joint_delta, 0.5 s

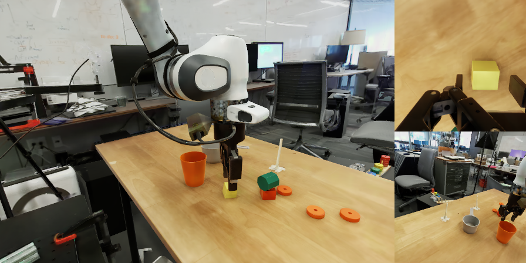R joints 21 24 -16 -132 13 154 23, 523 39 42, 0 -1 -100, 47 88 -1, 63. Camera 198 -342 337, 50 81 -30, 84 -54 -5

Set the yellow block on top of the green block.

R483533520511519522484476
